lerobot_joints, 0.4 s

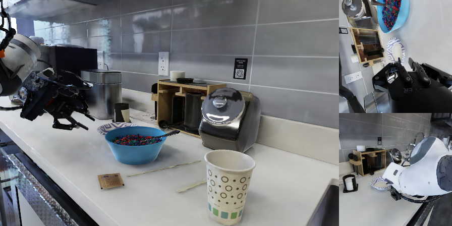R joints -19 8 49 -140 -89 127 46, 520 145 64, 64 -47 -61, -49 36 -79, 34. Camera -12 -436 283, 86 45 -23, 47 -88 3
{"j1.pos": -18.5, "j2.pos": 8.5, "j3.pos": 49.2, "j4.pos": -140.1, "j5.pos": -89.2, "j6.pos": 126.7, "j7.pos": 46.1, "grip.pos": 38}

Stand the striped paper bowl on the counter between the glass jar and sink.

{"j1.pos": -18.7, "j2.pos": 15.1, "j3.pos": 46.2, "j4.pos": -137.4, "j5.pos": -95.4, "j6.pos": 125.4, "j7.pos": 47.9, "grip.pos": 39}
